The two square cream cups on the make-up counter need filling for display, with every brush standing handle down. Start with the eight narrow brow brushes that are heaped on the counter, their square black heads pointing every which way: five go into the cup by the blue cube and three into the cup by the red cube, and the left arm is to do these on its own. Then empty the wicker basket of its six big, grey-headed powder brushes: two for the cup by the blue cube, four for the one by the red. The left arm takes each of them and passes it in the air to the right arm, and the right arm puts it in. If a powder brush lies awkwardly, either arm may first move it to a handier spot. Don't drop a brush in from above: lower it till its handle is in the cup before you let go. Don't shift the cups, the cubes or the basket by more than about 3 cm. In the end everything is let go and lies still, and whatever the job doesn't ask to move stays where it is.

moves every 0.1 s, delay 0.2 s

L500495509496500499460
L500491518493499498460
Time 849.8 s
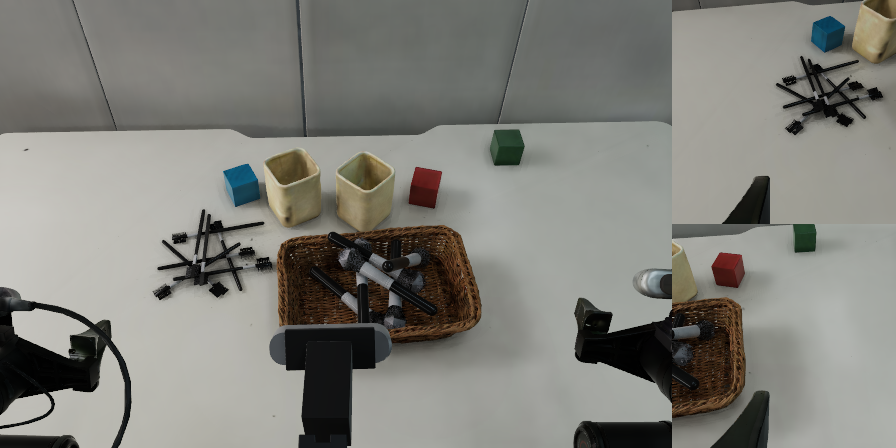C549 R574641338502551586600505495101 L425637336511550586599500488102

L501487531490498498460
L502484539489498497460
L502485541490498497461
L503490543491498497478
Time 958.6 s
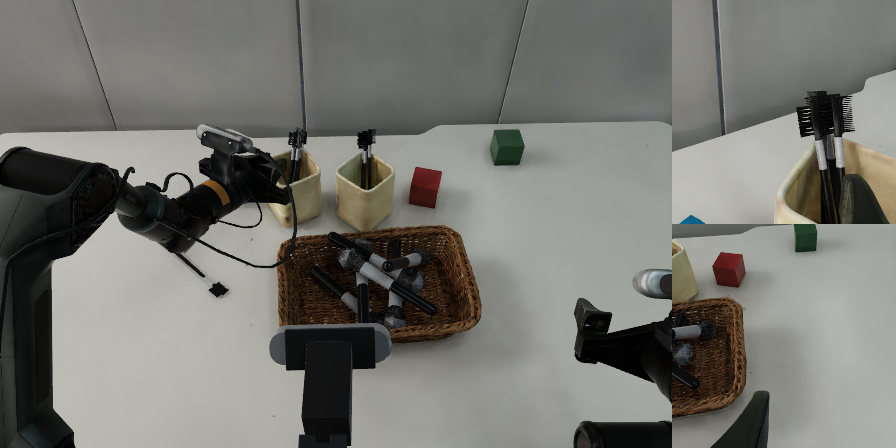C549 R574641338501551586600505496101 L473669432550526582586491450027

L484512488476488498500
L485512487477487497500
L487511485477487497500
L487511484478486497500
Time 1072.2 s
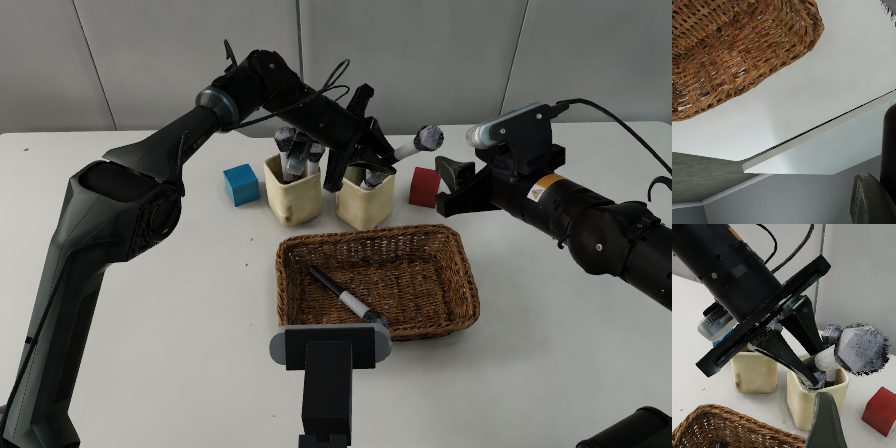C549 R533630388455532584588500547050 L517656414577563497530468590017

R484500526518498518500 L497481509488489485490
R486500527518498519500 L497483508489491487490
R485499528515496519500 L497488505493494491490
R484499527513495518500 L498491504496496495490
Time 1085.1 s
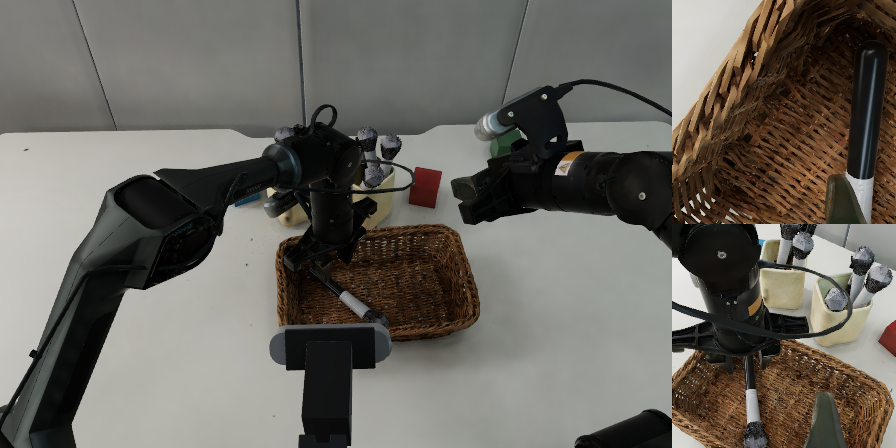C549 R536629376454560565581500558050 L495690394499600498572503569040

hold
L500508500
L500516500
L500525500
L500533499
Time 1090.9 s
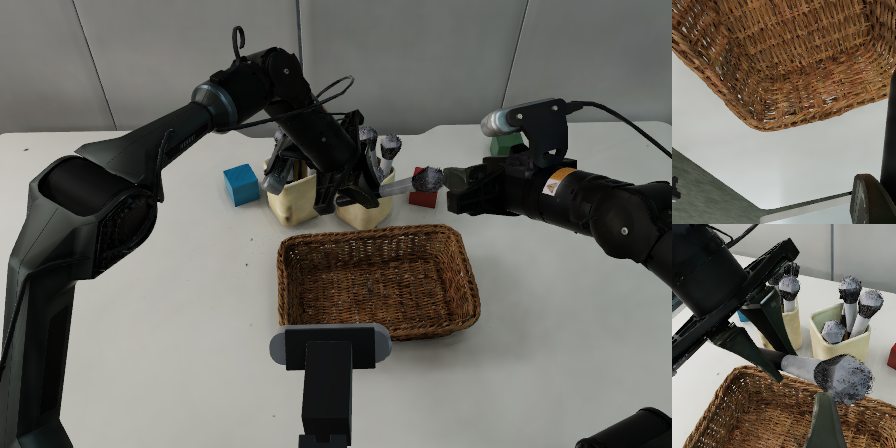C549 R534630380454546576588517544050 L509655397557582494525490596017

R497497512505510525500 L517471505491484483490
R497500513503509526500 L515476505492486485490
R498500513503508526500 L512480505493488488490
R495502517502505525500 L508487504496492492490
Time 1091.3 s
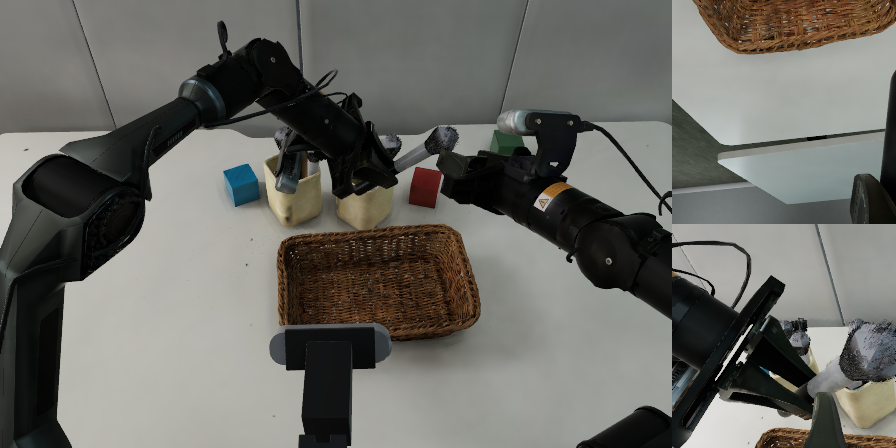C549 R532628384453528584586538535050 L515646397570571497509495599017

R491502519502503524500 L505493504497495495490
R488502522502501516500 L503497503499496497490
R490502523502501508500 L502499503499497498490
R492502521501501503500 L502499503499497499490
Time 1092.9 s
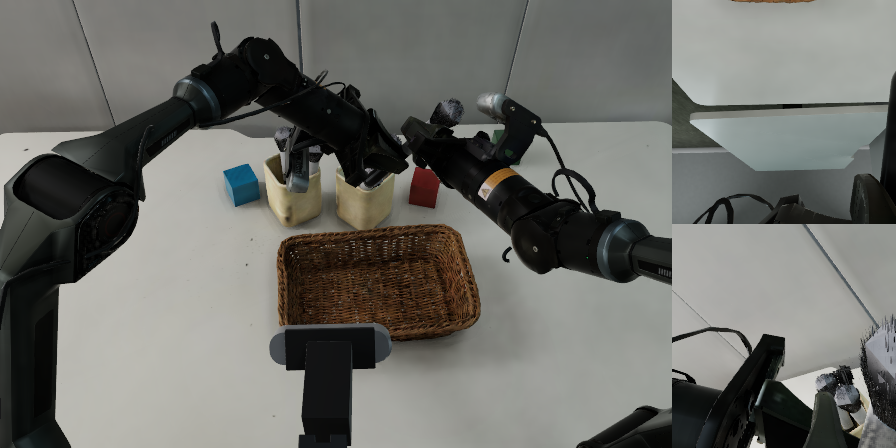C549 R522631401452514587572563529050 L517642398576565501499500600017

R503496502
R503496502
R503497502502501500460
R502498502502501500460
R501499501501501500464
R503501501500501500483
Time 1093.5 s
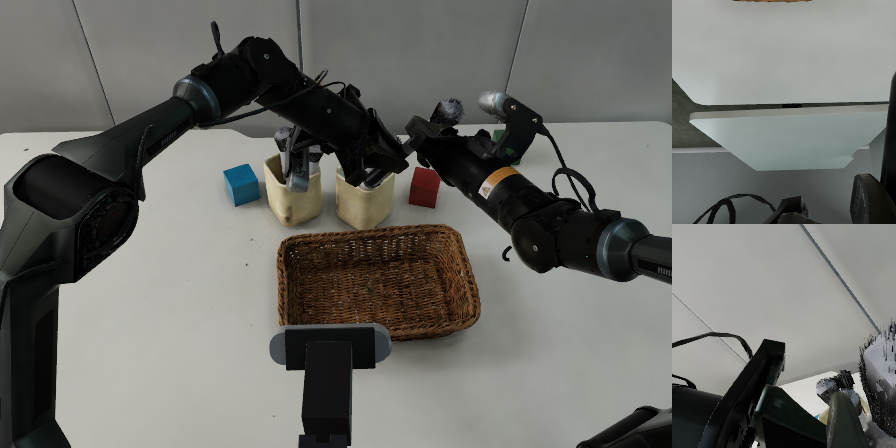C549 R522630401452512587571563530027 L517642398576564501499500600017

R502502501499501500483
R502502501499501500483
R502502501
R502501501
R502501501
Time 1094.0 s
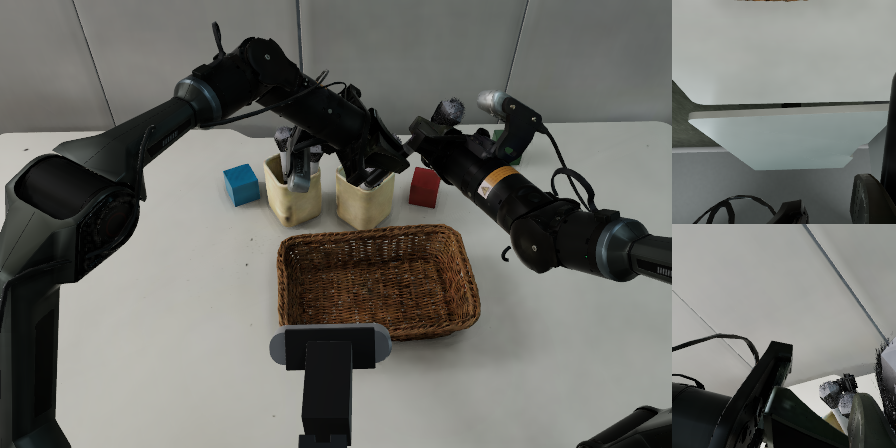C549 R522630401452512587571563531018 L517642399577564501499499600017

R502501501
R502501501
R502502501
R502501501
R501501500
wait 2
L499500500500500500524
L499500500500500500524
L499500500500500500519
R494498497502497499490 L499499499
R493497497502497499490 L491493498
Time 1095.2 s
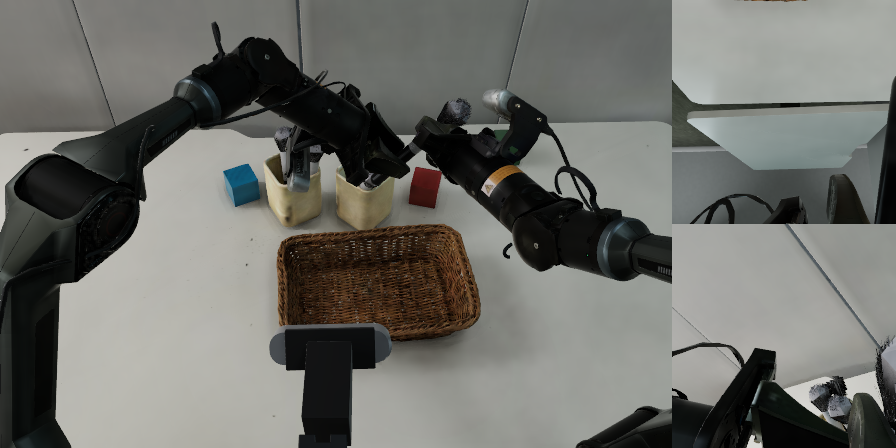C549 R524631402455513588572564527018 L517642399577564501499500600039

R493498497502497500490 L483486498
R495498497 L472481501500499500500
R496498498 L465479504501498500500
R497499499 L467483504
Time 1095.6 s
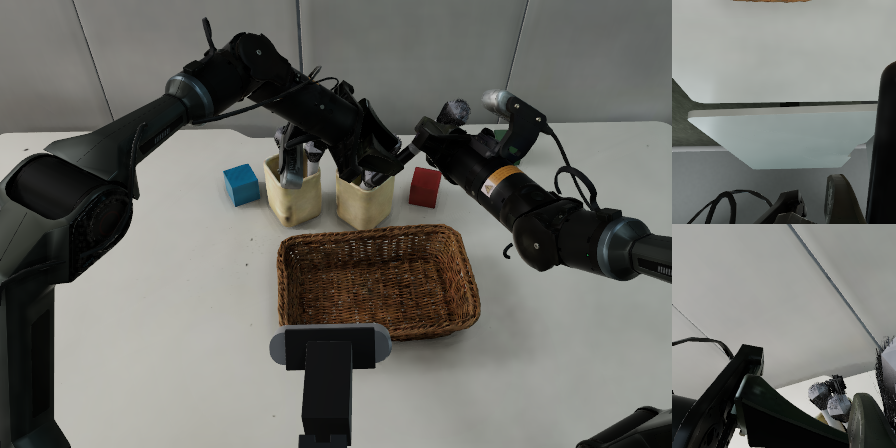C549 R524631402454513588572563528018 L514639399577564502498500600040

R496500503498499499490 L466489509500496500500
R495501506496498497490 L465495514500494500500
R494501509495498495490 L463498518500492500500
R496501508496499496490 L474499513500494500500
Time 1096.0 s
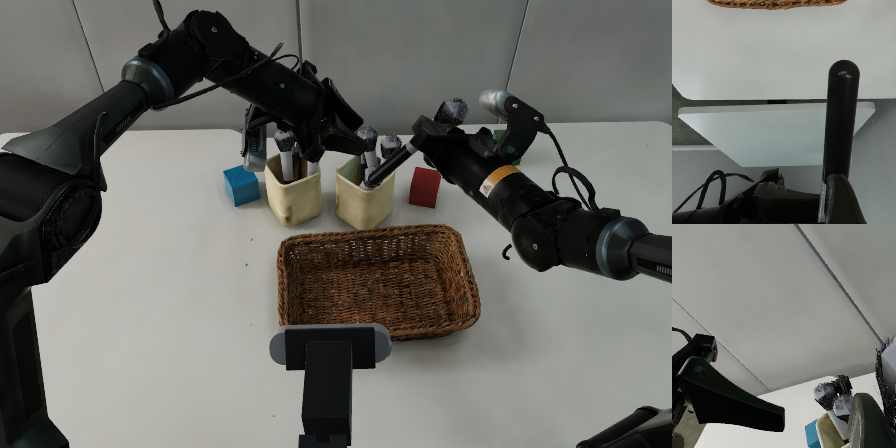C549 R523630402453513587572563530018 L502634402576564505493499600040

R495500512494499494490 L474499514500493500500
R493499517492499492490 L472499516500493500500
R491497521490498490490 L466500520500491500500
R495499516492499492490 L474500516500493500500
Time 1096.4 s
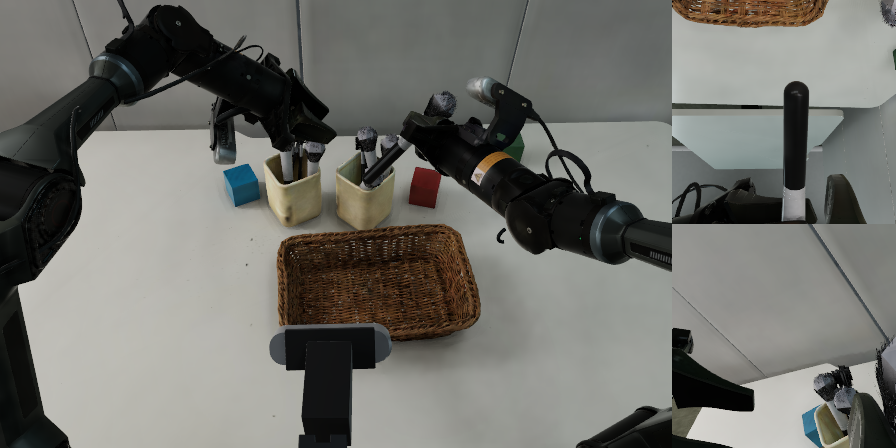C549 R520630405451519585574561529018 L492634407575565512485500599040

R496498517492501490490 L473500516500493500500
R496497521493503488490 L471499518500493500500
R493494524492503486490 L466500521500491500500
R494496517494502489490 L474499516500493500500
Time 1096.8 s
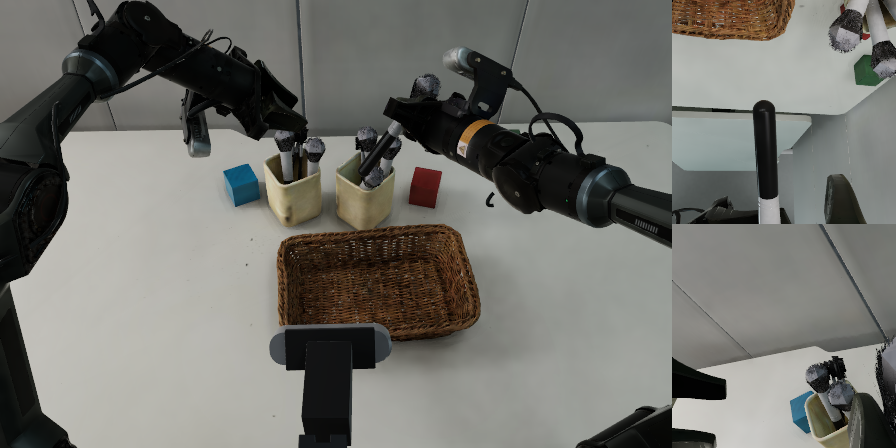C549 R517629410452531582579555526018 L482634413573565519476500597040

R494497515495504488490 L474499517501493500500
R493498517495506487490 L472499520501493500500
R493496522494508486490 L467499523501491500500
R493498526495511483490 L463501526500490500500
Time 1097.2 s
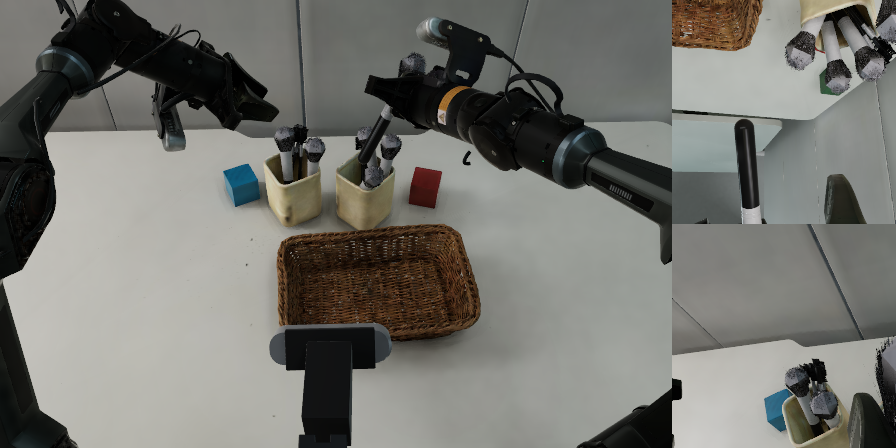C549 R514628417458542581586546521018 L472634419571565525467500594040

R493501528495514481490 L463503525499490500500
R493508527496518480490 L476503518499493500500
R495513526498520481490 L488504509499497500500
R498519524500522482490 L497504504
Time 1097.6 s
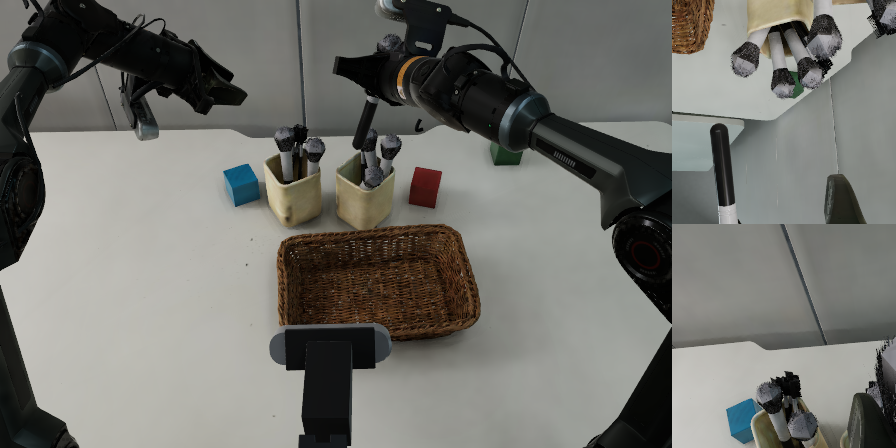C549 R509628425475551582595530510018 L460633426568565534457499590040

R499521523501523483490 L501503502
R500524522503524484490 L501503502
R501525521505524485490 L501503502
R502524517506522488490 L501503501
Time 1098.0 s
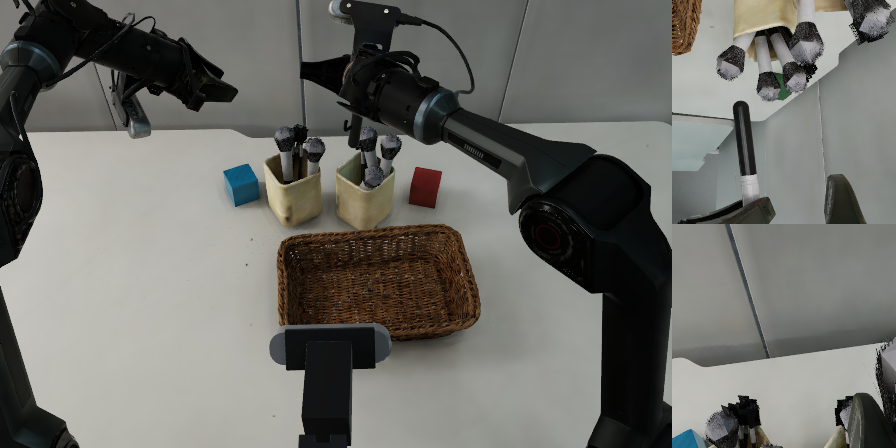C549 R506636434503554584599510490018 L457633428568565535455499589040

R504522513507520491490 L500502500
R506518507506515494490
R508514503505511496490
R508511500503507498490
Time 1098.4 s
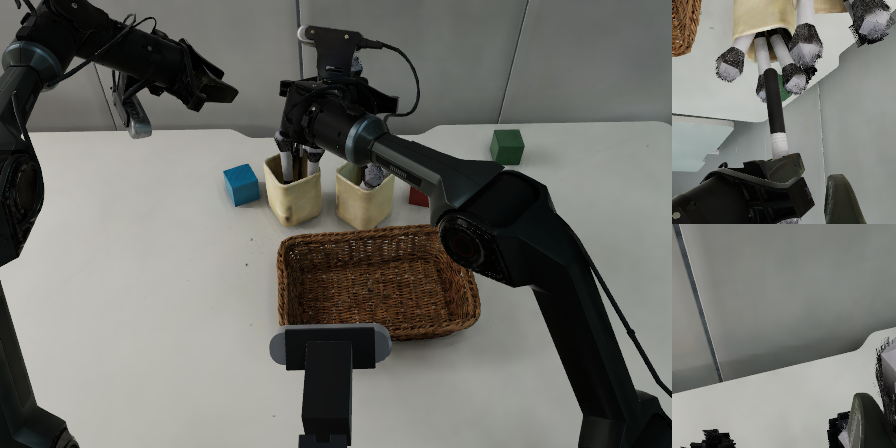C549 R503646440525548584596498472018 L458634428568565534455499589040

R508510499502505499490
R508512498501504499490
R507518498501503499490
R506525499
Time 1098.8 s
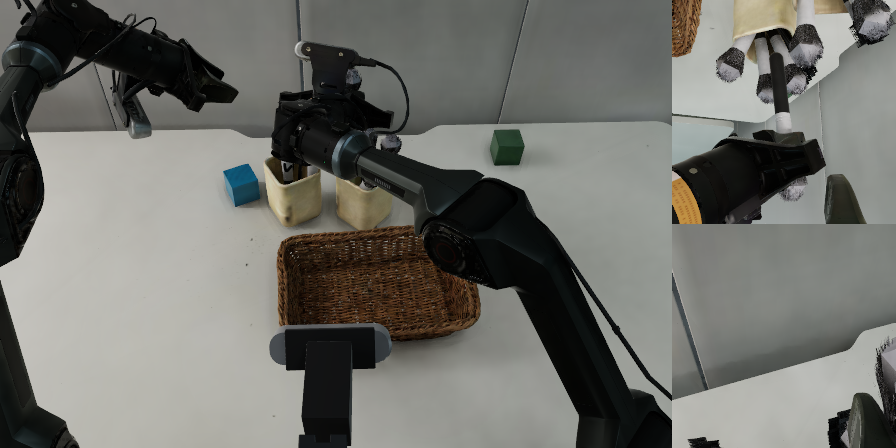C549 R504652441530545584594498467018 L457634428568565534455499589040

R505530499
R504533500
R505533500
R506521500
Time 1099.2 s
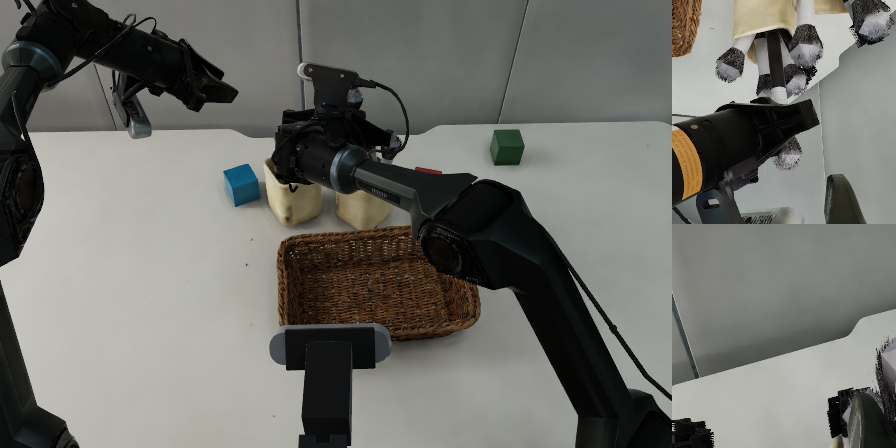C549 R504660440531545584594497466018 L457634428568565534455499589040

R506518500
R507515501501503499490
R507515501501503499490
R507513500
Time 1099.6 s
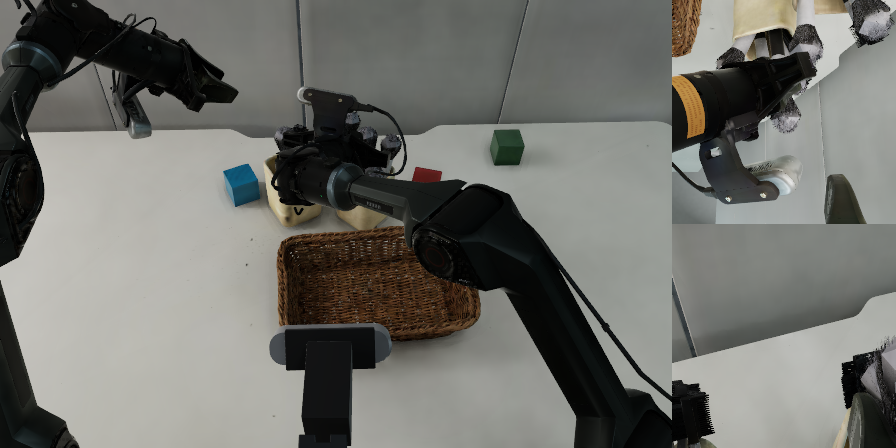C549 R503670440531545584594498467018 L457634428568565534455499589040

R508512500500503498490
R509510500500503498490
R509509500500502498490
R509509500500503498490
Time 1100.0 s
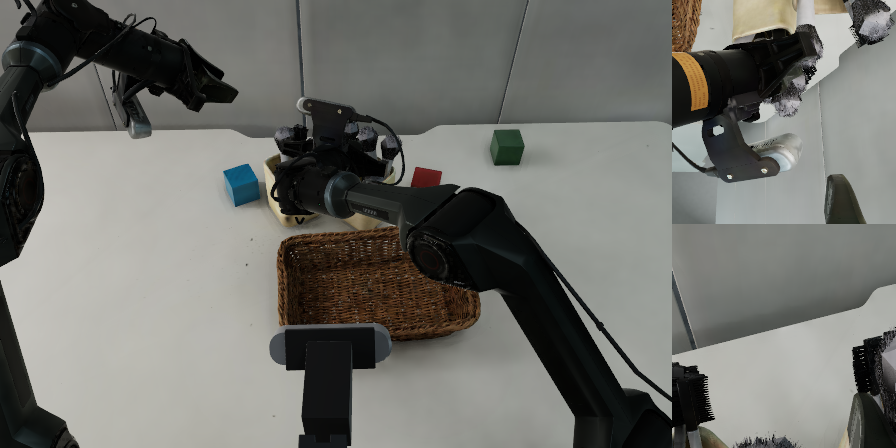C549 R503674440531545584594499466018 L457634428568565534455499589040

R509509500500503498490
R509509500501503498490
R509506500501503498490
R509503500501503498490
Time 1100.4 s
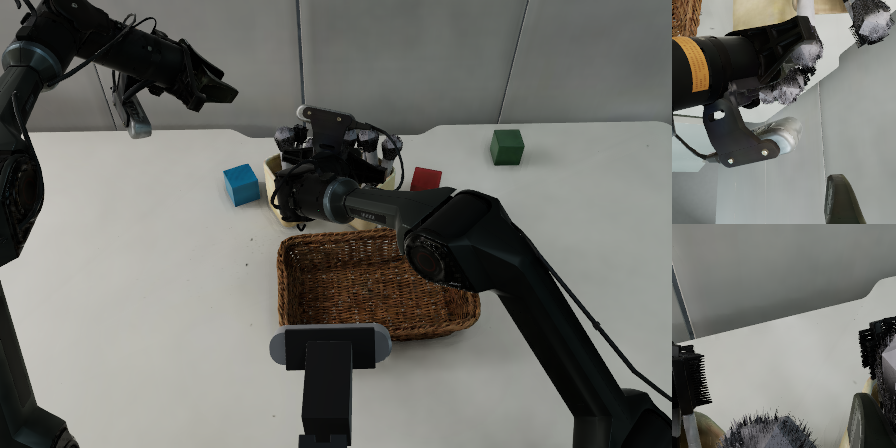C549 R503677440530545584594498467018 L457634428568565534455499589040

R509500500500503498490
R510498500500503498490
R510498500500502498490
R510498500501503498490
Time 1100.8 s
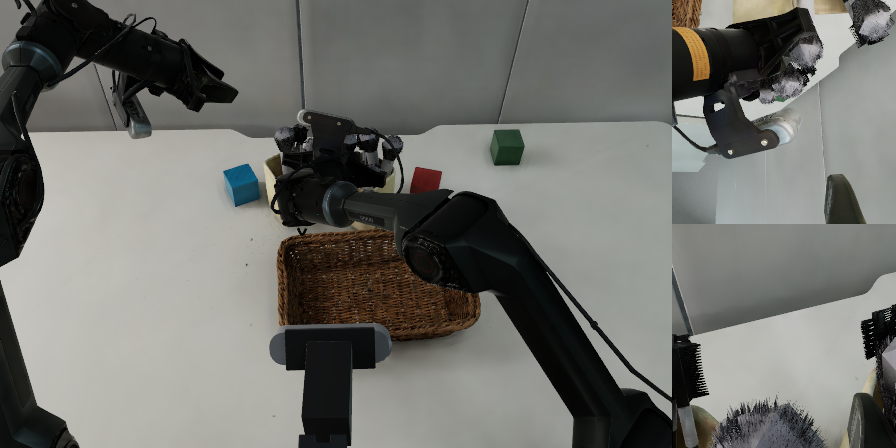C549 R503679440531545584594499466018 L457634428568565534455499589040

R508498500
R507496500
R507496500
R506497500
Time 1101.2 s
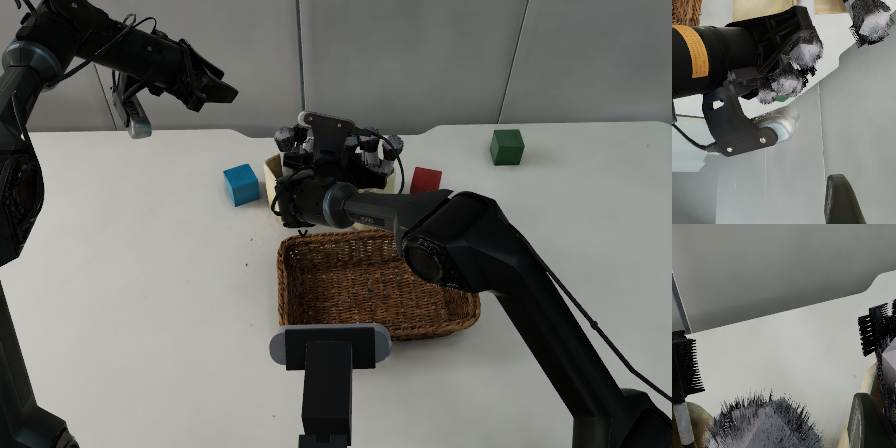C549 R503680440531545584594498466018 L457634428568565534455499589040

R504497501
R503497501
R502498501
R502498501
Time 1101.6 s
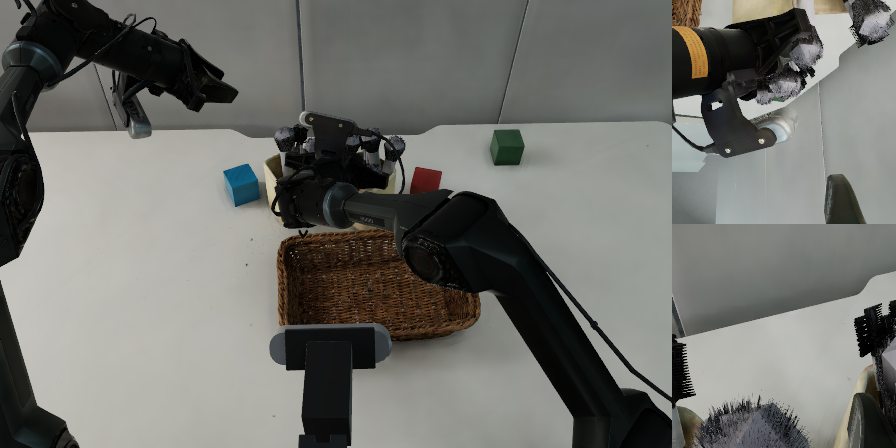C549 R504679440533544584594498465018 L457634428568565534455499589040

R501498501
hold
R501499501
hold
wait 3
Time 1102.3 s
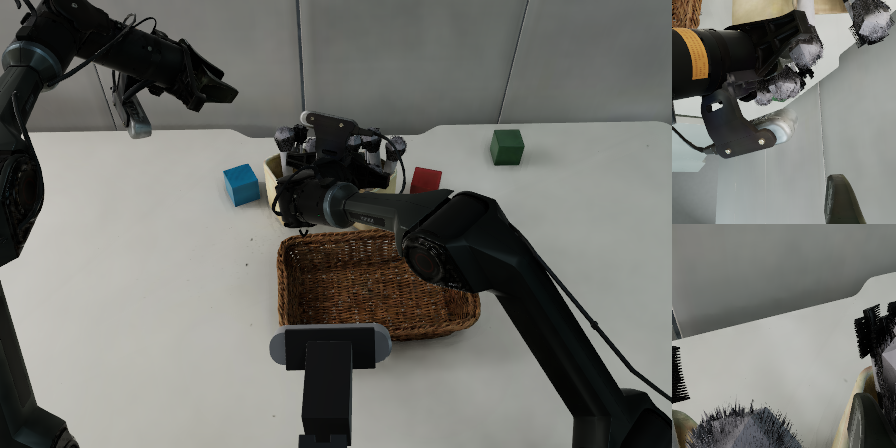C549 R505679440533544584593497464018 L457634428568565534455499589040

hold
R499499500500499500517
R499498500500499500517
R499499499500500500514
R497501498
R493495491
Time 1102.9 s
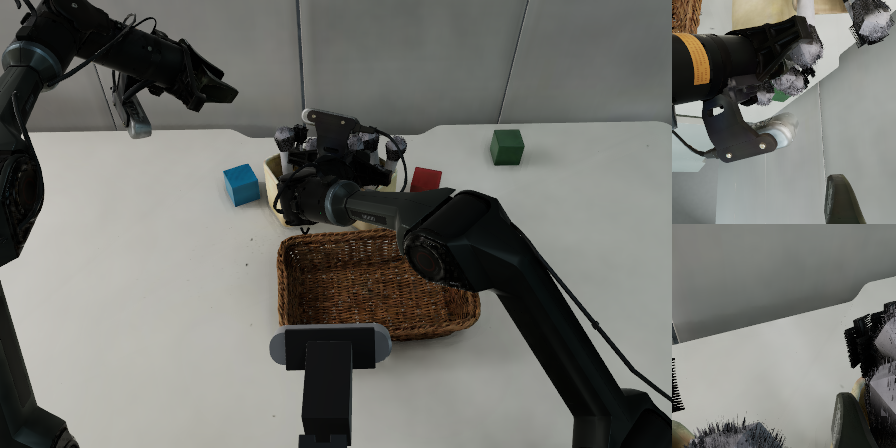C549 R506678441534543584593496464033 L457634428568565534455499589040

R490487485
R491473475497498501500
R489464466494497501500
R496460462488493501516
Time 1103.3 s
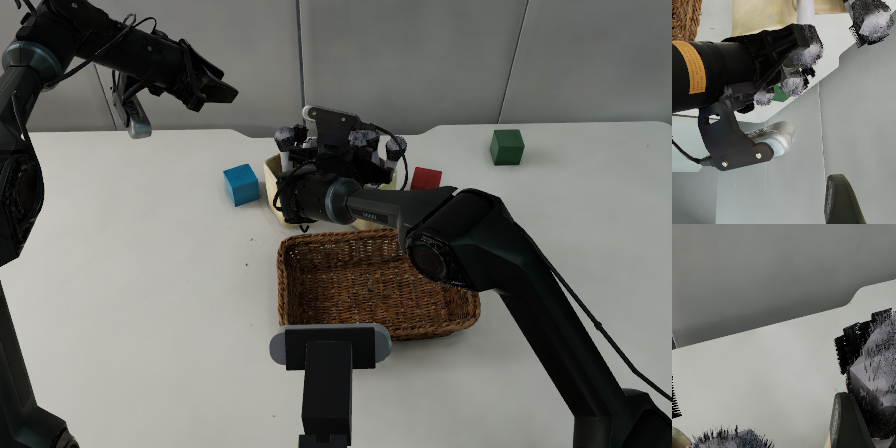C549 R506675439535543583593496463034 L457634428568565534455499589040

R504460461482490500516
R511463461480486500509
R511465463479483502500
R511468464481480504500
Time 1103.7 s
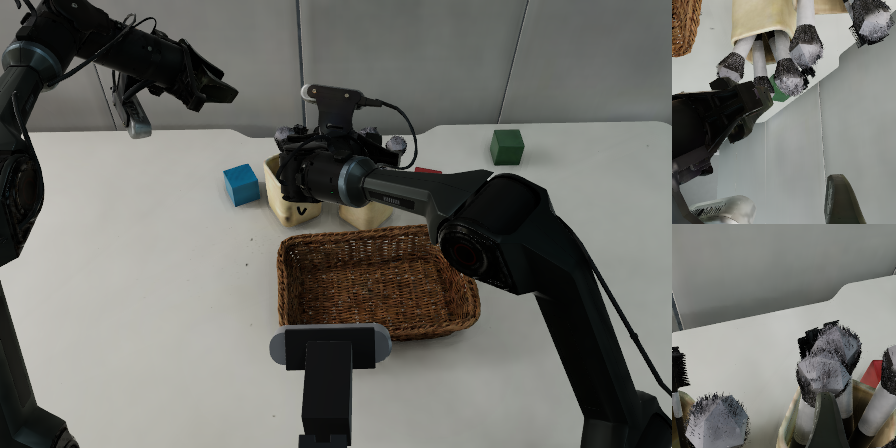C549 R507660427530553580595492470049 L457634428568565534455499589040

R513469465483479505500
R513471465485478506500
R512471465488476507500
R512473464491475507500
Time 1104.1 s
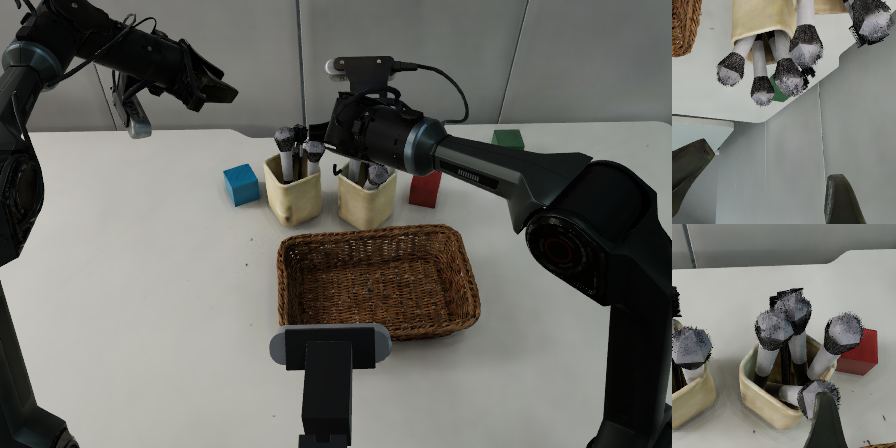C549 R514646415515569571599489490050 L457634428568565534455499589040

R512475463493474508500
R511478464496475508500
R510481465499476508500
R505487474500481507500
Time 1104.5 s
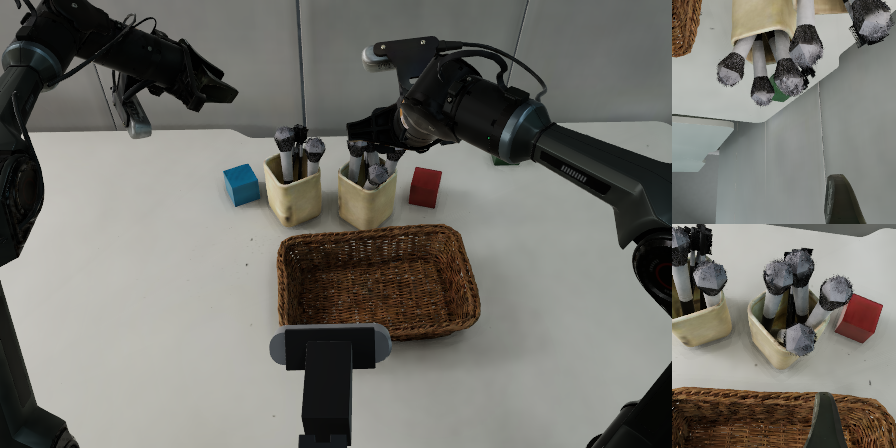C549 R522636402494577564599495516050 L457634428568565534455499589040

R506489474503483507500
R509489472505482508500
R508490475506484508500
R507491476508486507500
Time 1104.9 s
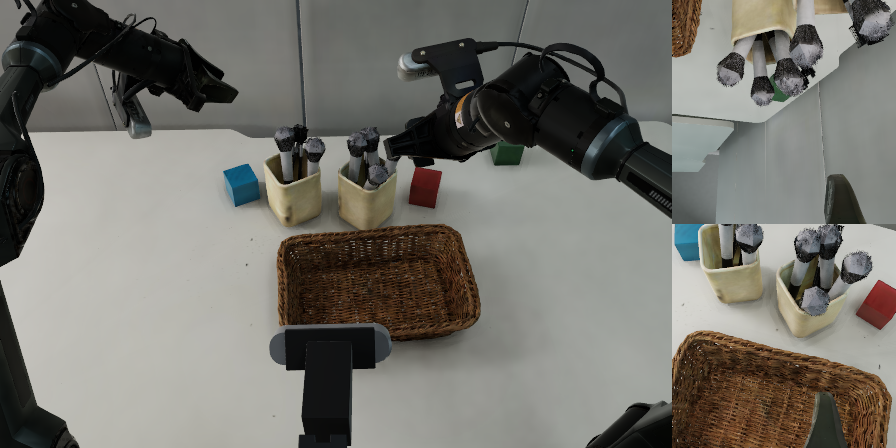C549 R527632392477577559593500536050 L457634428568565534455499589040

R506492479509489507500
R506493481509490506500
R505493485508492506500
R501493491506494505500
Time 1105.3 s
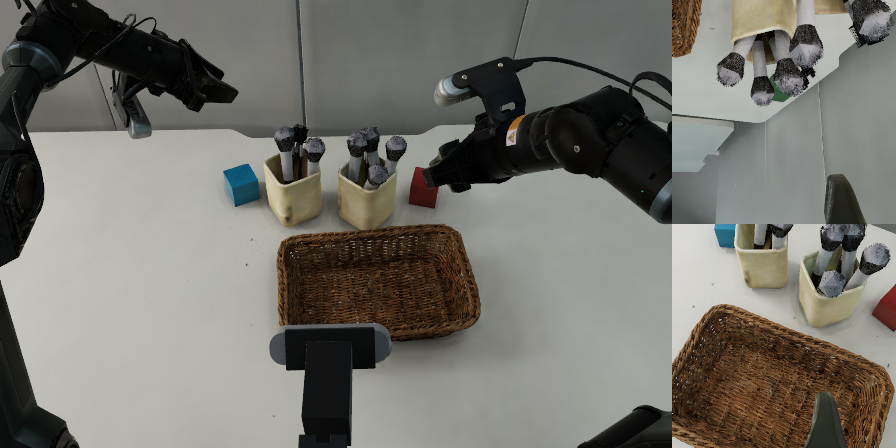C549 R533631383464572559587502550050 L457634428568565534455499589040

R500494494506497505500
R500494495506498505500
R501495496506499505500
R500495497506499505500
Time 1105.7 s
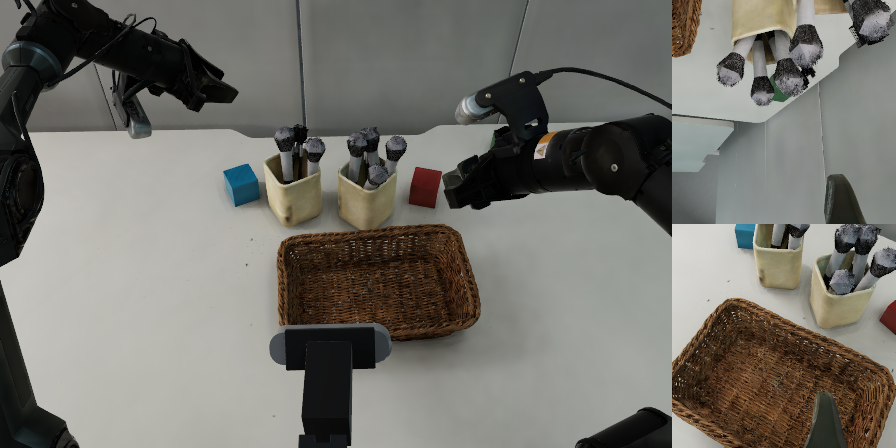C549 R535630378459568560583501556050 L457634428568565534455499589040

R500495498506499505500
R500494498506499504500
R501494498506499504500
R499494501505500504500
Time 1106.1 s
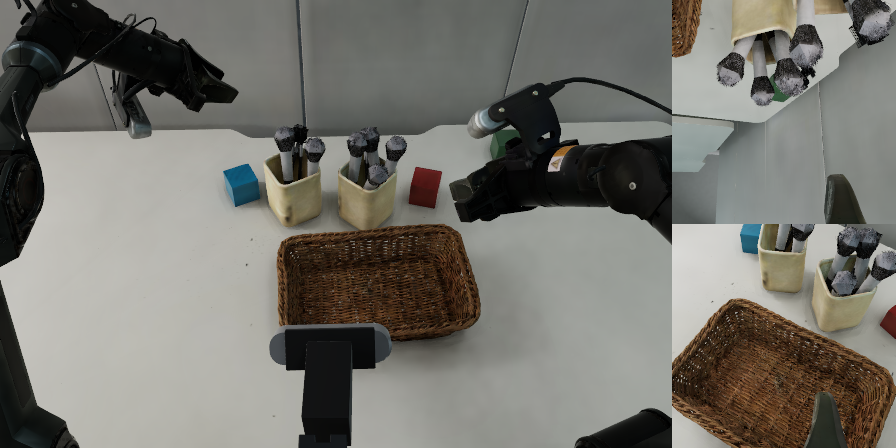C549 R537630375456565562582500558050 L457634428568565534455499589040

R498495503504500504500
R497495505503501504500
R497494505502501504500
R497494505502501504500
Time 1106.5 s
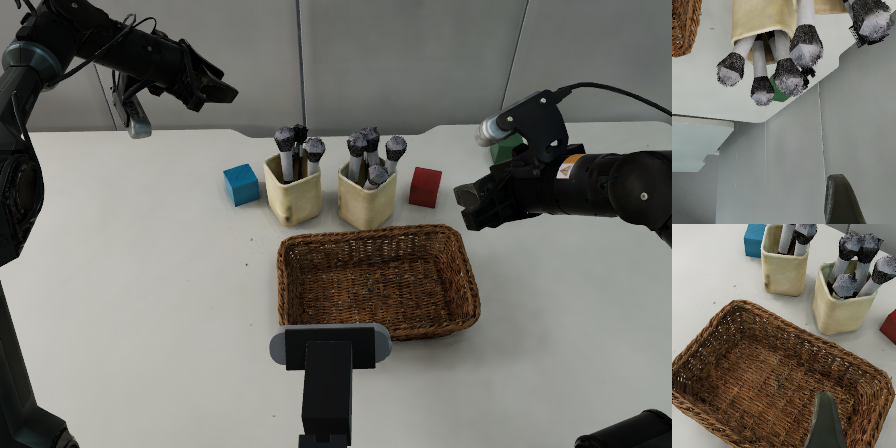C549 R537630374455563563581499559050 L457634428568565534455499589040

R497494505502501503500
R497495505502501503500
R498497503
R498499502
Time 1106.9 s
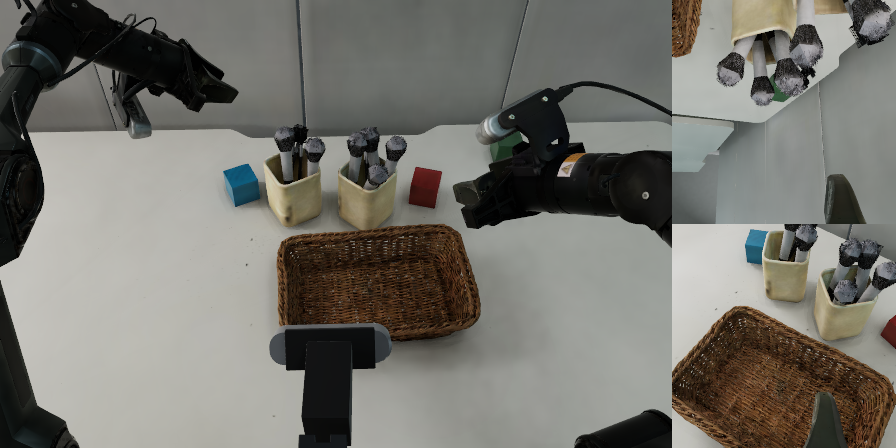C549 R537629375454562564581500559050 L457634428568565534455499589040

hold
hold
hold
hold
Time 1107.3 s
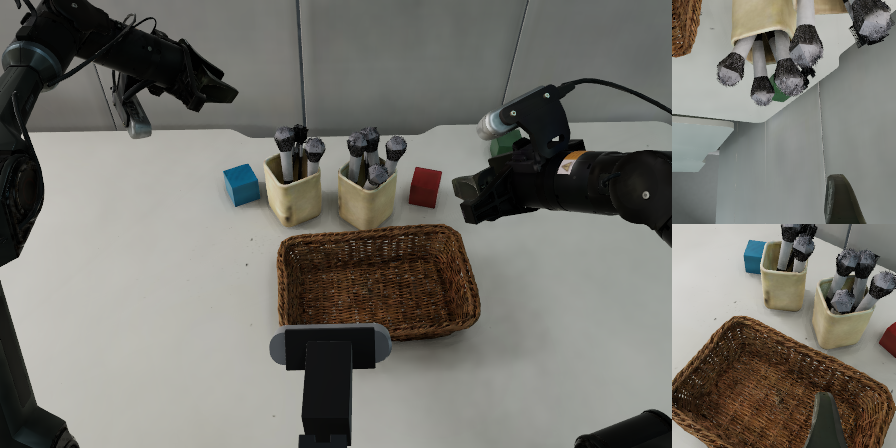C549 R537628375453560565581500558050 L457634428568565534455499589040

hold
hold
hold
hold
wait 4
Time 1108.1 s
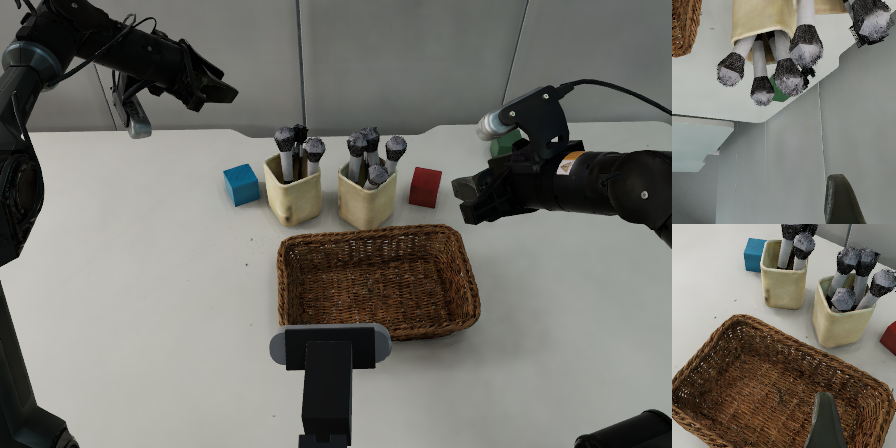C549 R537629376453560565581501558050 L457634428568565534455499589040

hold
hold
hold
hold
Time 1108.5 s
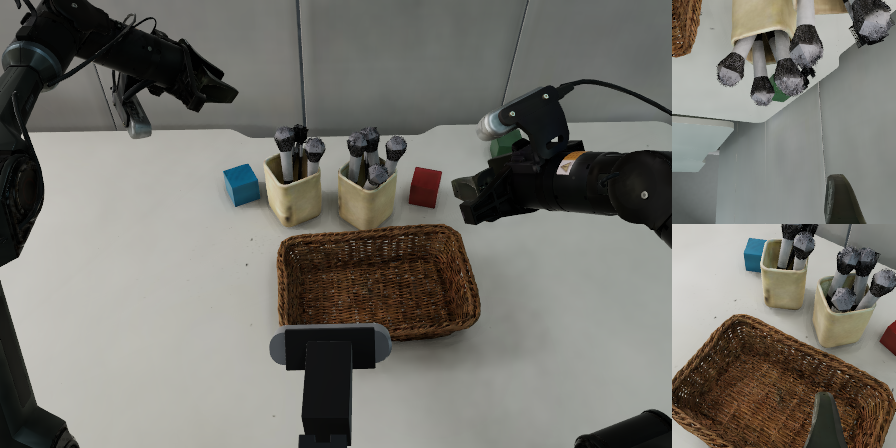C549 R537629376453560565581501558050 L457634428568565534455499589040

done
